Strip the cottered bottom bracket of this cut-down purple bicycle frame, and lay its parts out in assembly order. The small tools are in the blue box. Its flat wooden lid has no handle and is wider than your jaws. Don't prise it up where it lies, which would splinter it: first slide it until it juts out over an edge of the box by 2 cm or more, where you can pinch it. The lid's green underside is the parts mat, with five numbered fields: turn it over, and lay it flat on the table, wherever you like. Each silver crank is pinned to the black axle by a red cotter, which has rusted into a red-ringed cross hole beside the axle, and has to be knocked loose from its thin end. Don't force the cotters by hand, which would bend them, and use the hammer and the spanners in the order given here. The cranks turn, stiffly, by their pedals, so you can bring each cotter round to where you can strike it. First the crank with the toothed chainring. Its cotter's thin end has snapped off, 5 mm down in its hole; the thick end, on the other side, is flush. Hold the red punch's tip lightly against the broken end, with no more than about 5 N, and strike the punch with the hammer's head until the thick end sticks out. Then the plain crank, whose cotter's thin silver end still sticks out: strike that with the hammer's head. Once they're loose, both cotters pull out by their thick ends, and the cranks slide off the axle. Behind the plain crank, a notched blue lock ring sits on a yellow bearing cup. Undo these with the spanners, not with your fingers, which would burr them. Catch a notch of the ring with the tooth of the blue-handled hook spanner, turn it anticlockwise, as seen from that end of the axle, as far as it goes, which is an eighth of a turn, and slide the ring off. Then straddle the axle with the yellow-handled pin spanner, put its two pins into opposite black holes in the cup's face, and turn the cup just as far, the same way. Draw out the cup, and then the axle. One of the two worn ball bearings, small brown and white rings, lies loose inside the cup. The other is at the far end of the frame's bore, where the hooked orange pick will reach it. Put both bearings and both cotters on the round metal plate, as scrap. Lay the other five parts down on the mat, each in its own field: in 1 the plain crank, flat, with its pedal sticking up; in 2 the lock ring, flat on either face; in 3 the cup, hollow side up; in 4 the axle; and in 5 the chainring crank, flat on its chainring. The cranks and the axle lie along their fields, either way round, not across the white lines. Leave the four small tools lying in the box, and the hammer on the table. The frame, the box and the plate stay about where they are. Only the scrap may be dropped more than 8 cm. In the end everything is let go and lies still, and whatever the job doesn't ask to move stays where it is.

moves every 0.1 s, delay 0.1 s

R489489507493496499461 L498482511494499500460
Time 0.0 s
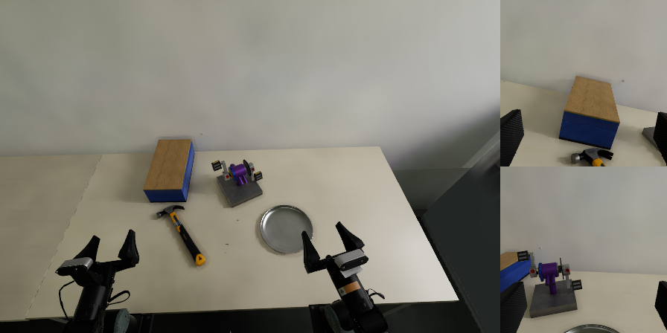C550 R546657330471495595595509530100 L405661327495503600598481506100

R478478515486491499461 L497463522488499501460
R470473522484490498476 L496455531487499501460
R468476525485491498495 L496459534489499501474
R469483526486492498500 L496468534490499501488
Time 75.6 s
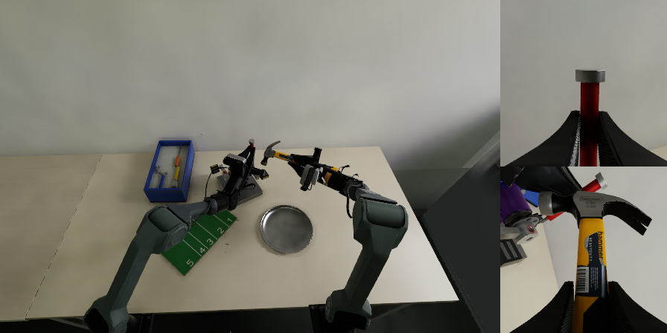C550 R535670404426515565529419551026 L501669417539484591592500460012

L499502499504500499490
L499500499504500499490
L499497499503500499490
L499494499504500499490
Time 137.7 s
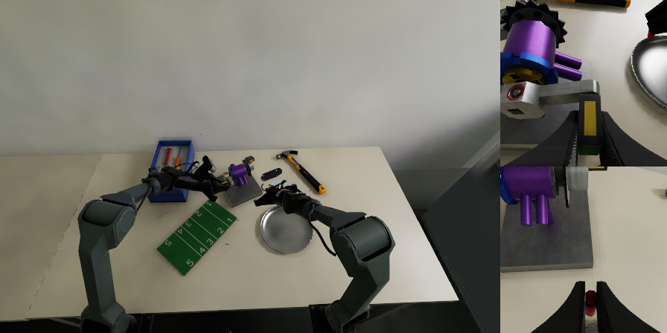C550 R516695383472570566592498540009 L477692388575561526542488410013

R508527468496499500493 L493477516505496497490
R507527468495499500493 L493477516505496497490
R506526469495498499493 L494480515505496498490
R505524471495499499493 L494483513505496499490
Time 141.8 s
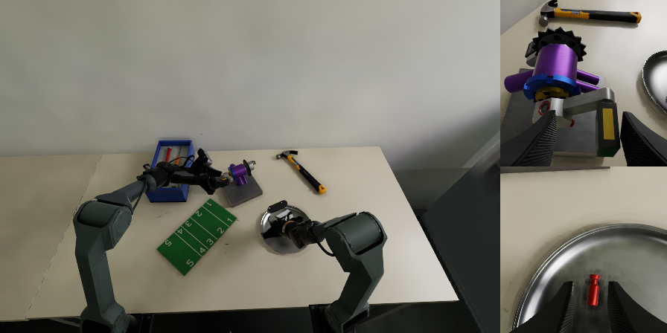C550 R521716364472577557591502542026 L474686393575558533546491411048

hold
L492495496500500500512
L485489493500500500512
R500487500 L479483491501500500506
R500475500501501499500 L476476492
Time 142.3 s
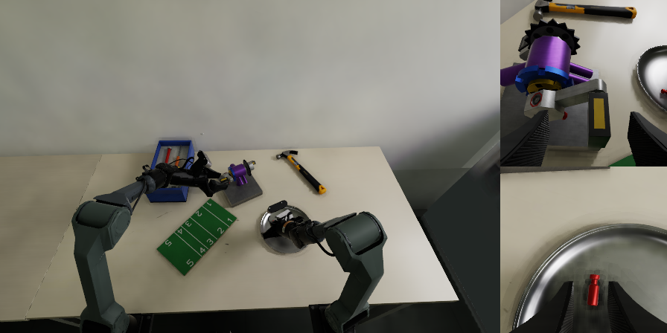C550 R521716364472577557591502542026 L472686390575559530544489411060

R488474508506502501500 L478484490503498505500
R474480518512501502500 L480494487503496511500
R471486521513501503500 L483500488503495513500
R468486525516502504500 L483502491505493514500
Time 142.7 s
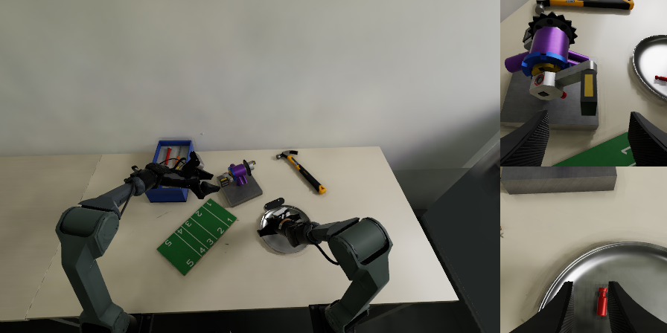C550 R516710367472572564591499541026 L466684385569565531545494411060

R466486527517502504500 L482501493507493515500
R468486526516502504500 L482500496507493514500
R468485526517502504500 L480497500509492513500
R466485527518502504500 L478495503510491513500
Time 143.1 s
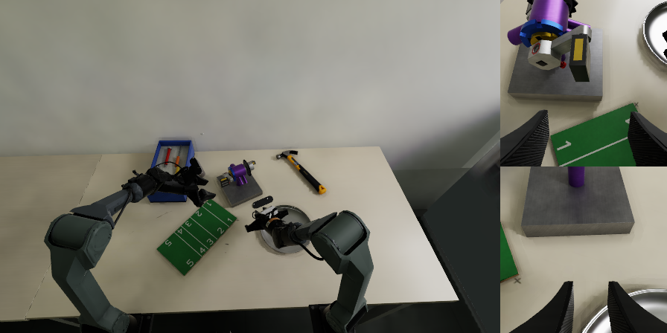C550 R505708374471560575592497539026 L461687380557574536549505413060

R468486524516502504500 L479493504510492512500
R467485525517502504500 L480490507512492511500
R466484526517502504500 L480487509514493510500
R468484524516502504500 L481486510514493509500
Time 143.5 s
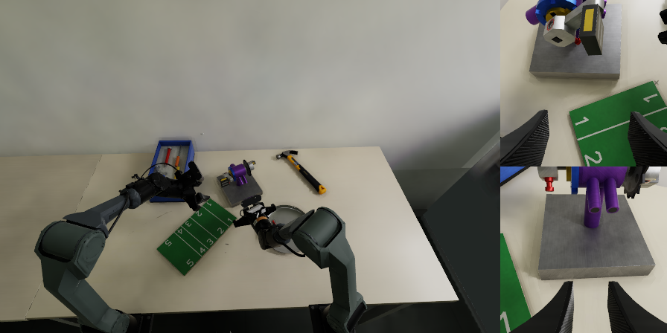C550 R494705381470544584593493537026 L455687380543578546551520417060

R467484524517502504500 L482482511516493508500
R465484524517502505500 L483479512518494507500
R468484522516502504500 L485478512517495506500
R480487514511501503500 L486473515520495506500
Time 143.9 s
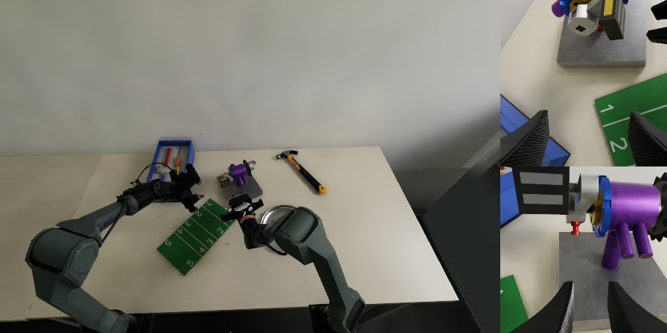C550 R484703387470530590594491534026 L451685381534575556552534422060

R491490508506501502500 L486468516523496506500
R497493504503500501500 L488463517527497504500
R497494503 L491459517528499502500
R498494503 L494459516527501500500
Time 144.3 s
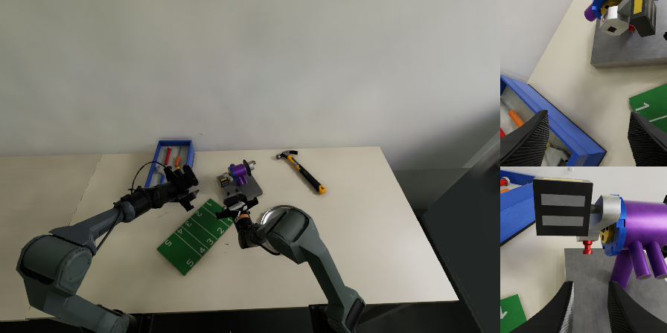C550 R481702389470525592594491533026 L446679384527565571549554432060

R498494503 L498466512520502498500
R498495502 L500466510520505496500
R498496502 L504469507520509494500
R499498501 L507470505522512493500
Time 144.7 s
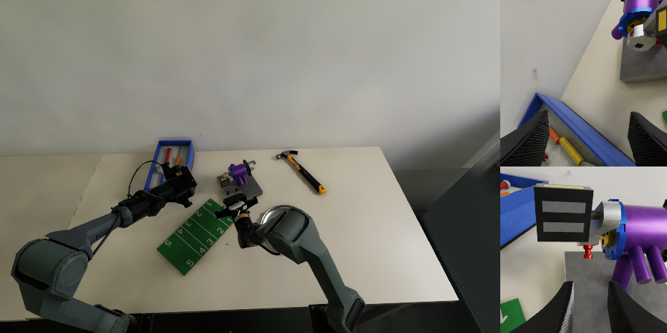C550 R480701390470523592594491533026 L446672388530549582544569443060

L511477501518516491500
L514484497515519489500
L515498493507521488500
L514508489502522488500
